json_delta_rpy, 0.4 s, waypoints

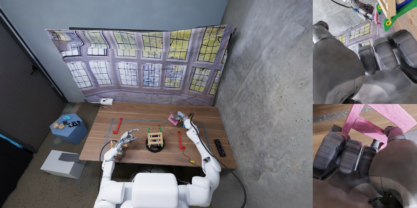R 703 -159 161, 11 63 -77, -88 42 21, 18, tips -50 -155 230, -48 -181 231, -23 -147 130, -4 -151 127, 16 -156 123. L 455 165 238, -2 -100 8, 95 -4 -30, 77, tips -78 123 224, -79 214 223, -30 149 127, -9 149 125, 11 154 120. Camera -87 5 1293, 65 0 -76, 2 -100 1

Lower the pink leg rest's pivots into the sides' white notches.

{"right": {"position": {"x": -27.2, "y": -4.9, "z": 51.8}, "rotation": {"roll": 12.4, "pitch": -1.8, "yaw": 2.2}, "grip": 0.00, "thumb": {"thumb_x": -0.2, "thumb_y": 0.3, "thumb_z": 0.1}, "index": {"index_x": 0.1, "index_y": 0.2, "index_z": -0.1}, "ring": {"ring_x": 0.0, "ring_y": 0.1, "ring_z": 0.1}}, "left": {"position": {"x": -0.5, "y": -9.0, "z": 4.8}, "rotation": {"roll": -8.8, "pitch": 5.7, "yaw": 7.5}, "grip": 0.83, "thumb": {"thumb_x": 0.2, "thumb_y": 0.5, "thumb_z": 0.1}, "index": {"index_x": 0.3, "index_y": -0.7, "index_z": 0.1}}}
